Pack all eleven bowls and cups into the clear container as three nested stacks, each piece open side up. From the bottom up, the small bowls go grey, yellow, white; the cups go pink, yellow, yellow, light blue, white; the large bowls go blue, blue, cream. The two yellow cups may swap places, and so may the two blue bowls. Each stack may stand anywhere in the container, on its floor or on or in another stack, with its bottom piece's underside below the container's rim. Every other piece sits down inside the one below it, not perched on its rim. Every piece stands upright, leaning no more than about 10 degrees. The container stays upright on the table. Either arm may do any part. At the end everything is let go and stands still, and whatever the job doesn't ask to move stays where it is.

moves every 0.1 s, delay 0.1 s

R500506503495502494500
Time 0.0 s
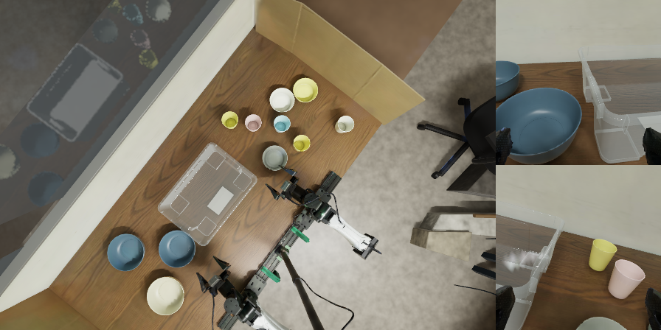C586 R526809263420510559556479580093 L454816169429512569570499572094

R499511506491504488500
R499511509488506484486
R500499511490508486486
R501497513490509487476
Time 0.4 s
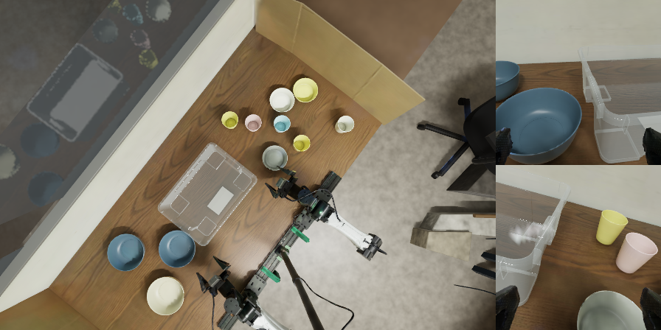C586 R525818264426535557553479582080 L454816169429512569570499572093

R501498514490509487483
R500499514490510487475
R499498514490510487483
R499499515490510487475
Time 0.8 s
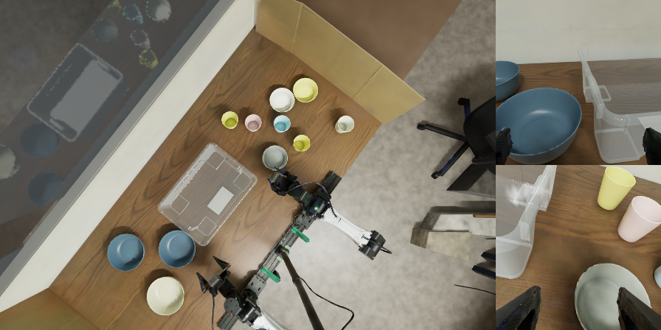C586 R526824267440558555554479582047 L454816169429512569570499572093

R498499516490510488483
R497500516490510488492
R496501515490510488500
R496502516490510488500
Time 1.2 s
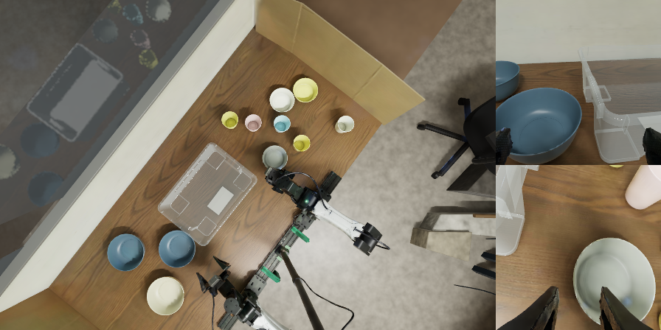C586 R526830269458578547554480582030 L454816169429512569570499572093

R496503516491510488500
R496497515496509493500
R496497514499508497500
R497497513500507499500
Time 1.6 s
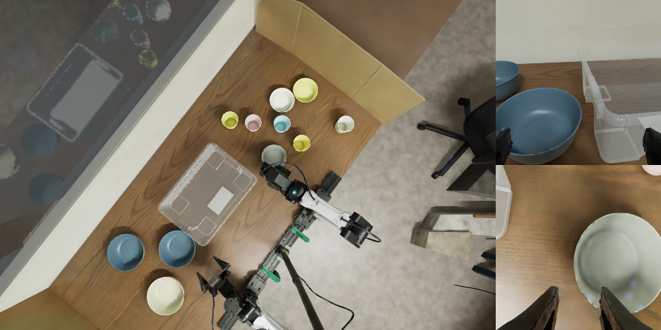C586 R526834270472587540556480581030 L454816169429512569570499572093

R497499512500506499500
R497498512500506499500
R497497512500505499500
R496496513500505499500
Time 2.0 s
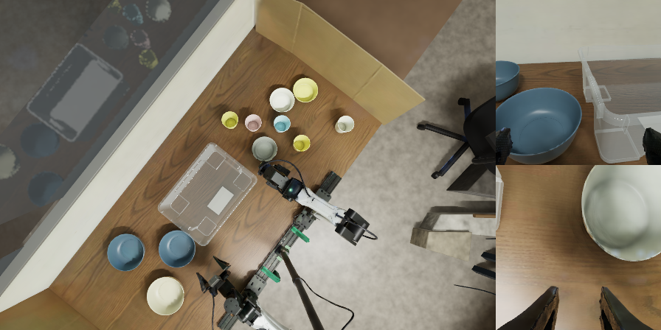C586 R526837271477590538556481580030 L454816169429512569570499572093

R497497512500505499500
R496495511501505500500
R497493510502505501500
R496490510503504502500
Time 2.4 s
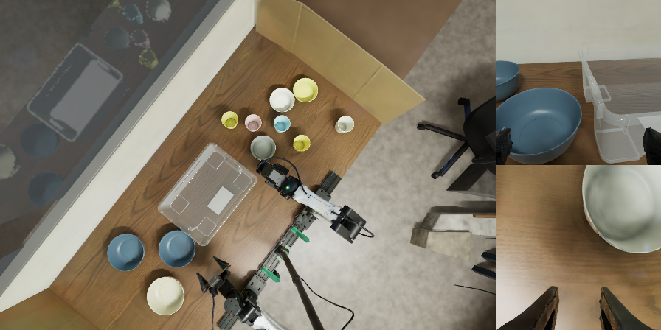C586 R526839271480591536557481580030 L454816169429512569570499572093

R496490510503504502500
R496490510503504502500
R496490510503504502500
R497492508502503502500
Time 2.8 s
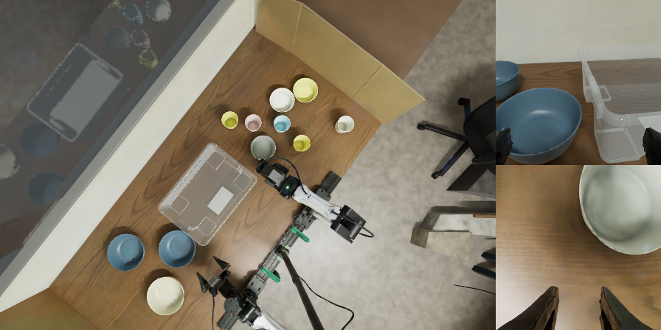C586 R526838273479590538558480579030 L454816169429512569570499572093

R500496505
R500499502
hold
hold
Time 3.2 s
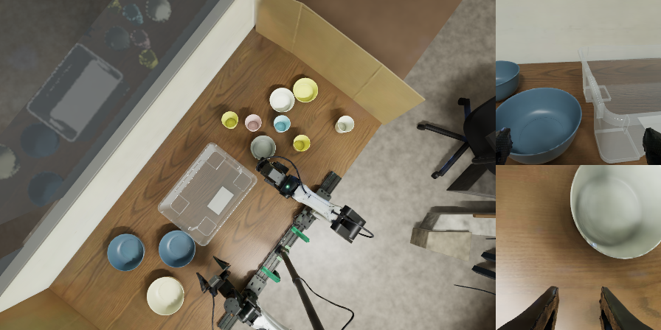C586 R526837274479590539560480578030 L454816169429512569570499572093

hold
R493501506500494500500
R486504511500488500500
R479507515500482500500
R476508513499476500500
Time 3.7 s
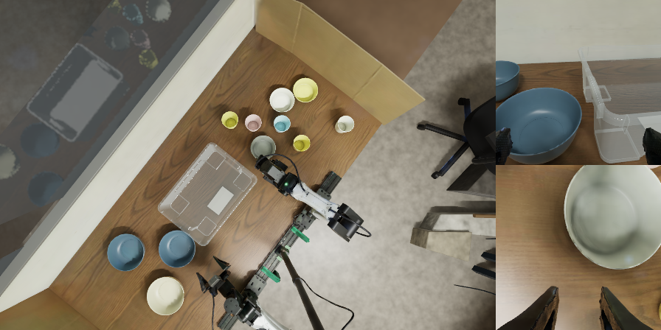C586 R523838278478589540556479580030 L454816169429512569570499572093

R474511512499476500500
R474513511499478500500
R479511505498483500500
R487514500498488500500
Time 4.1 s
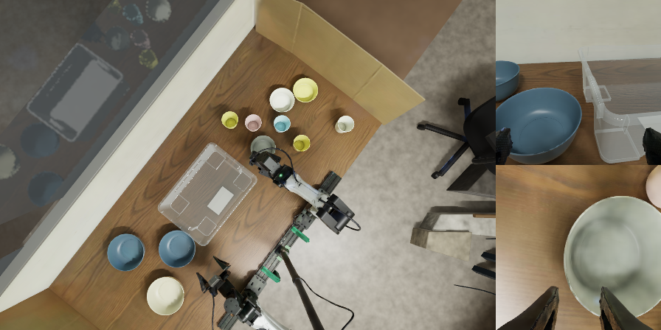C586 R516842284473590535542479588030 L454816169429512569570499572093

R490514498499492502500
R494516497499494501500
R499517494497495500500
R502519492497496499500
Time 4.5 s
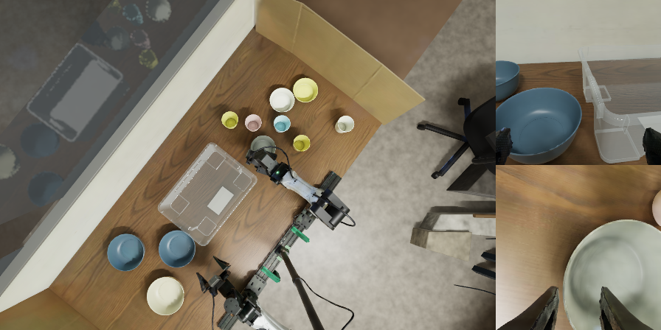C586 R512844286469588536539478589030 L454816169429512569570499572093

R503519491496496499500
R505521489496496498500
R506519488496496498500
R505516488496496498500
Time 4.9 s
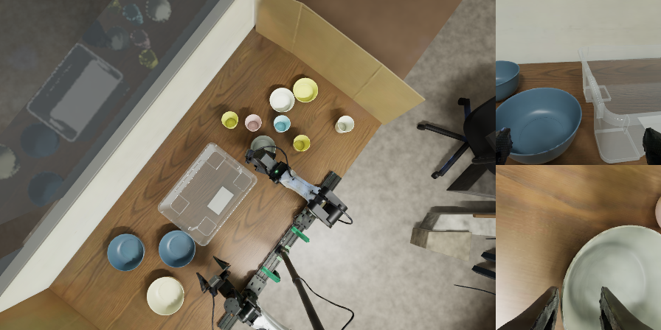C586 R512846287468588536539478589030 L454816169429512569570499572093

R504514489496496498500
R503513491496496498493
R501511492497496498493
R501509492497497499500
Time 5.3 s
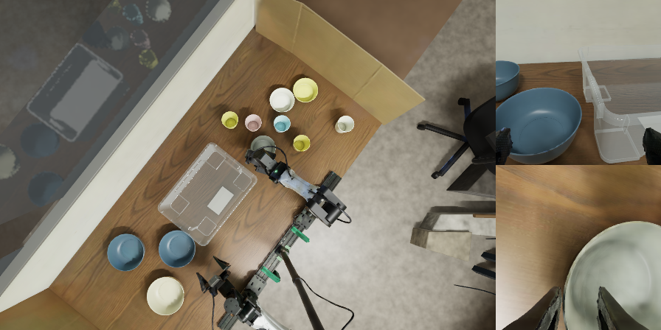C586 R512847287470589535539478590023 L454816169429512569570499572093

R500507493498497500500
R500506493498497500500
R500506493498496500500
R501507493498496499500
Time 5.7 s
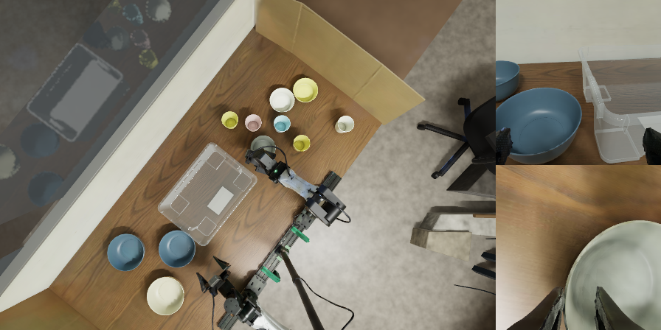C586 R512848287469589534538478590023 L454816169429512569570499572093

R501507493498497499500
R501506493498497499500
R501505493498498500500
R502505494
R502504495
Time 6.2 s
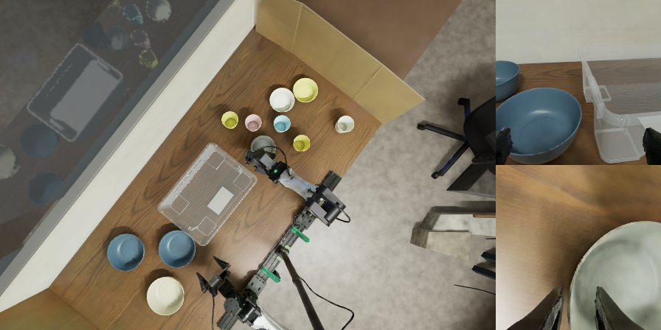C586 R512849285469589533537480591023 L454816169429512569570499572093

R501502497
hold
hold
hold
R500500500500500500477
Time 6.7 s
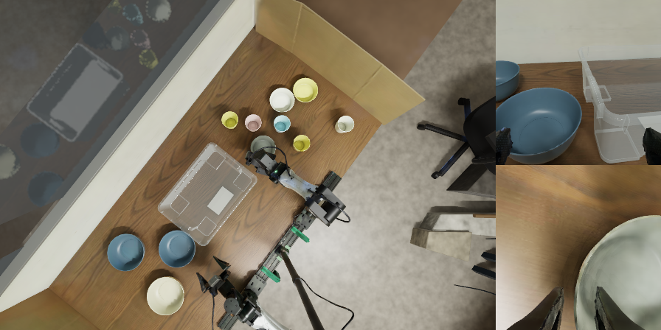C586 R512849285469590532536480591023 L454816169429512569570499572093

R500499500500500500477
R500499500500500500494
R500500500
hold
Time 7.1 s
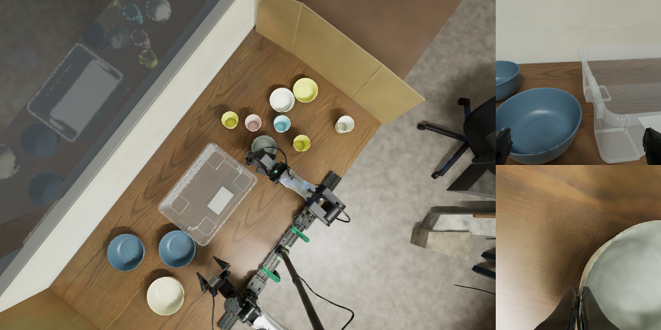C586 R512849285469590532536480591004 L454816169429512569570499572093

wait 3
R496487504
R491475507
R488454508
R483434511504501504496
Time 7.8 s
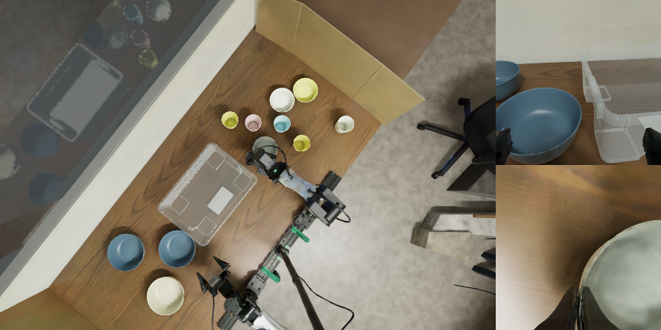C586 R514847284474593527535483592004 L454816169429512569570499572093

R480422509506503506496
R478418506507504508496
R475423499506507507496
R475427495506510506496
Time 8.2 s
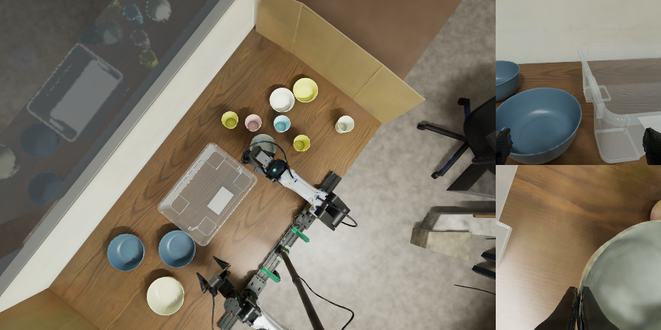C586 R509827282473593527534483592004 L454816169429512569570499572093

R471435490506514505496
R470442487506517505496
R471456485506519505496
R474470484505520504496
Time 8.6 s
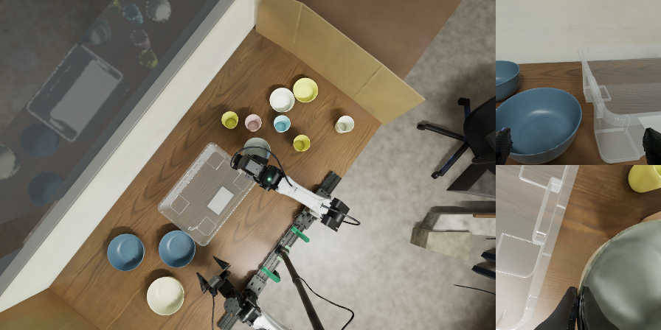C586 R498810273474591531543481589004 L454816169429512569570499572093

R477481483504520503496
R475483483504521503496
R473484485504521504496
R471484486505521505496
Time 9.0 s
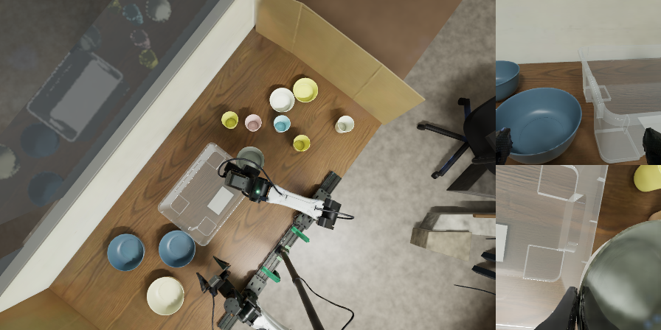C586 R492808264480592534552480583004 L454816169429512569570499572093

R480486495505517505496
R481487496505516505496
R483488495504514504496
R481489494505513504496
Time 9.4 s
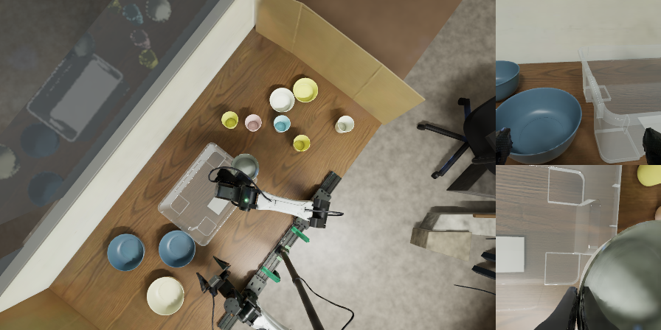C586 R485807259485591537562480575004 L454816169429512569570499572093

R485490496504511504496
R488493500504510504496
R490494502505509504496
R490496501505507503496
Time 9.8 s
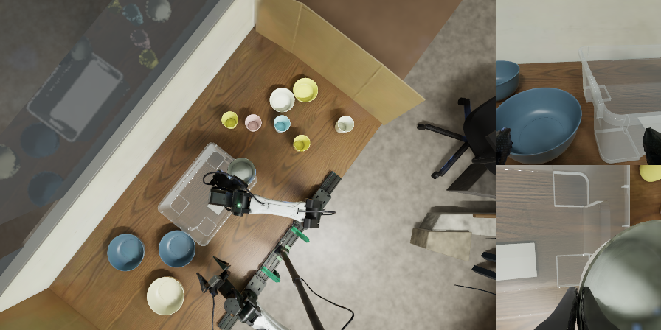C586 R483808257486591538567480571004 L454816169429512569570499572093

R490496501504506503496
R490495501504506503496
R491495502504506503496
R491495501504506503496
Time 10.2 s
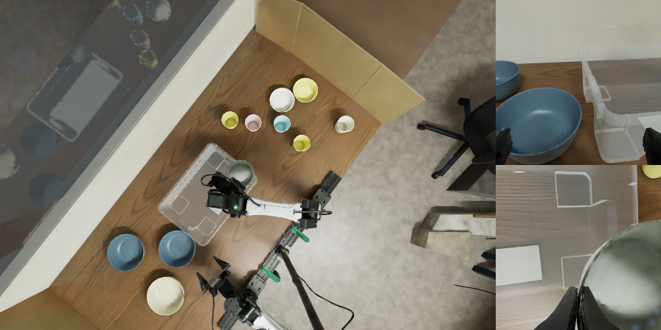C586 R481809255487591539569480569004 L454816169429512569570499572093

R492495503504505502496
R494493504504504502496
R495491505505503502496
R496490505505503503496
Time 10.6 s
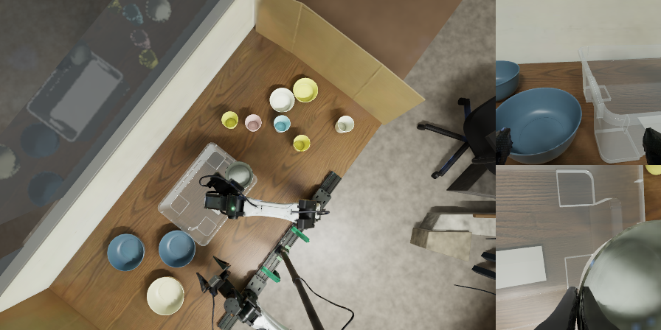C586 R480811254488591539571480568004 L454816169429512569570499572093

R495490505504503503496
R496491505504503503496
R497492505504502502496
R498496503
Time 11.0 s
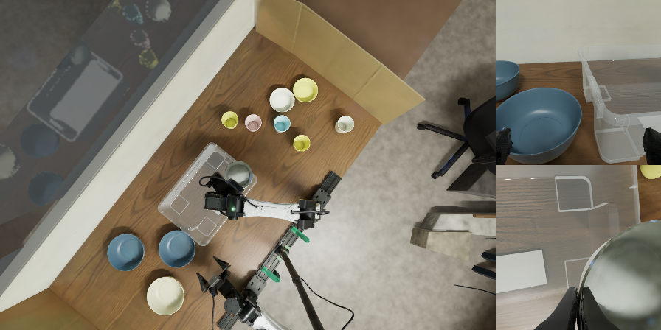C586 R479809255487590542572479566004 L454816169429512569570499572093

R499498502
hold
hold
hold
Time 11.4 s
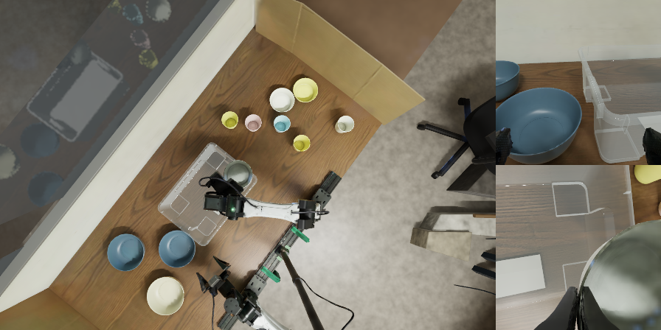C586 R479808256487589544573479565004 L454816169429512569570499572093

hold
R492504495
R485507490
R479511486
R478513485
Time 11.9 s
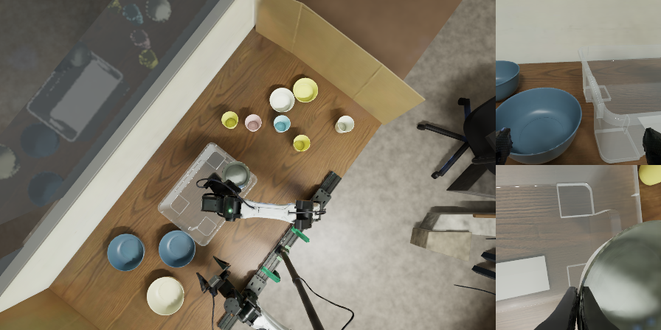C586 R475810253487589543572478566004 L454816169429512569570499572093

R482517489
R486521491
R490526495
R494531496
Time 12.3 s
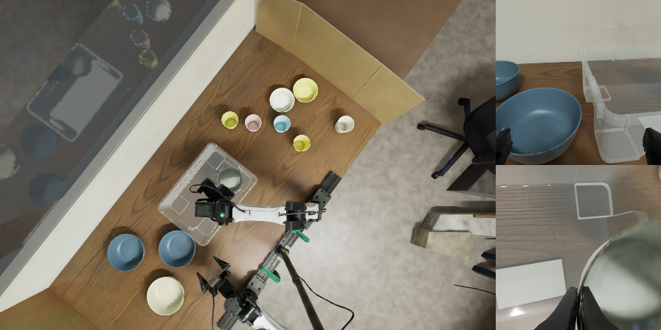C586 R468815249485589543572480566004 L454816169429512569570499572093

R501538497
R503542497499501496496
R504543497499500496496
R504542498500500496496
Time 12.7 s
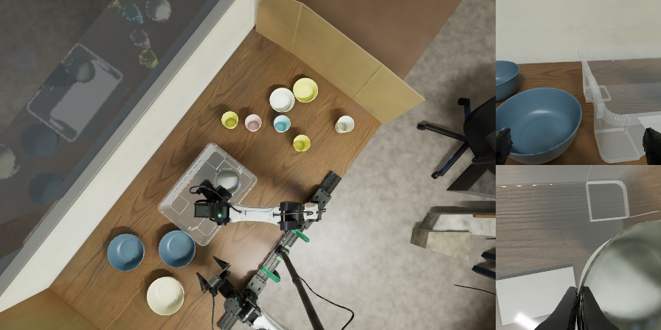C586 R466826249484589543573481565004 L454816169429512569570499572093

R506542498500500496496
R507541498500500496496
R509530499500500497496
R509527499500500497496
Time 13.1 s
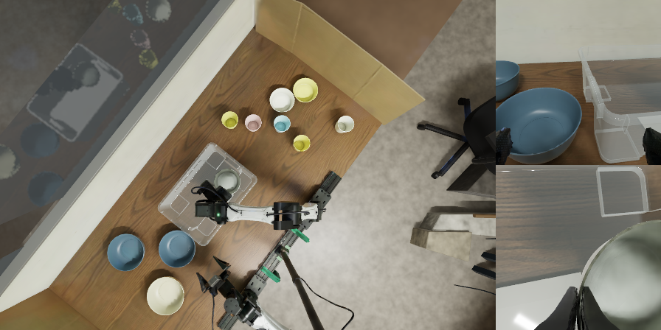C586 R466836248485589543573480565004 L454816169429512569570499572093

R507525499
R507525499
R509523499500500496496
R508520500500500496496
